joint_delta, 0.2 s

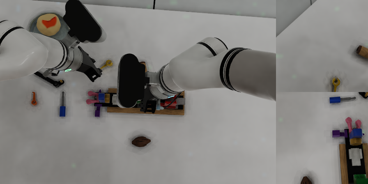R joints 100 98 -17 63 151 -26 127, 326 16 63, 0 27 -96, 100 1 0, 33. L joints -49 -88 -42 -67 -76 51 192, 400 141 47, 16 -20 -97, -79 -62 0, 23. Camera 159 19 910, 21 1 -98, 5 -100 0

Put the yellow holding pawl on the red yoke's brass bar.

R500500500500500500500501 L463453496576489496527499
